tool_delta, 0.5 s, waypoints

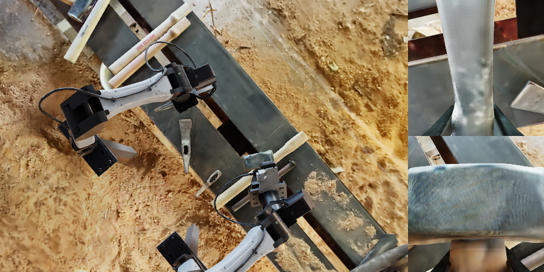R 163 1218 -13, -15 73 67, 98 0 21, 33. L -68 1284 220, 0 100 0, 49 0 -87, 27. Camera 1362, 0 100 8, 100 0 0

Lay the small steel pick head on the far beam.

R500500500500500500467 L585478497500502532473
